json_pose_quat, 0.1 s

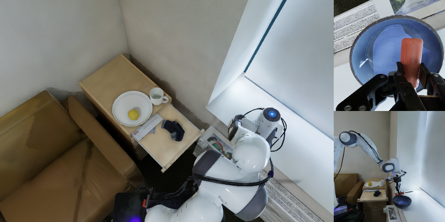R 467 -452 167, 7 -17 -98, 93 36 0, 28. Camera 66 46 1290, 44 -1 -90, 1 -100 2
{"arm": {"position": [0.467, -0.452, 0.167], "rotation": [0.076, 0.565, 0.820, -0.051], "gripper": 0.028}}

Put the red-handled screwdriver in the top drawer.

{"arm": {"position": [0.455, -0.418, 0.209], "rotation": [0.071, 0.564, 0.821, -0.050], "gripper": 0.000}}
